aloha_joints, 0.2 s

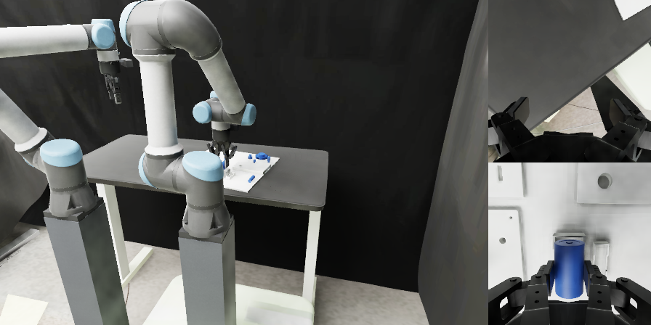R joints -190 -89 137 -138 -90 1, 386 -181 64, 0 0 -100, -18 -98 0, 31. L joints -204 -118 115 -88 -89 18, 330 253 326, 2 1 -100, -67 -74 -3, 85. Camera -807 -576 585, 90 22 -38, 24 -97 -1
[-3.562, -2.051, 2.006, -1.543, -1.551, 0.310, 1.00, -3.313, -1.553, 2.390, -2.403, -1.573, 0.011, 0.36]

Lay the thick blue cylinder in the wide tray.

[-3.562, -2.051, 2.006, -1.543, -1.551, 0.310, 1.00, -3.311, -1.549, 2.396, -2.419, -1.572, 0.019, 0.00]
